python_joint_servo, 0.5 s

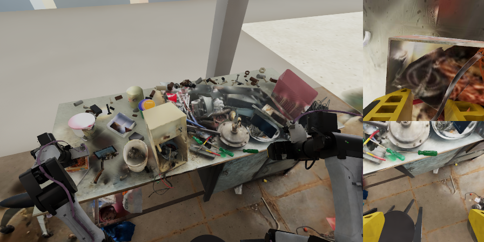R joints -12 76 97 -83 -5 -12, 273 -354 302, 47 -1 -88, 1 -100 1, 94. L joints 38 126 96 -38 12 102, 419 597 44, 42 7 -90, -82 -39 -42, 27. Camera -61 63 856, 67 -4 -74, -4 -100 2
right.servo_j([-0.217, 1.335, 1.694, -1.448, -0.093, -0.202])
right.gripper.move(0.094)
left.servo_j([0.666, 2.191, 1.671, -0.660, 0.210, 1.774])
left.gripper.move(0.027)

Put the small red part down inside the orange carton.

left.servo_j([0.665, 2.186, 1.672, -0.661, 0.213, 1.777])
left.gripper.move(0.040)
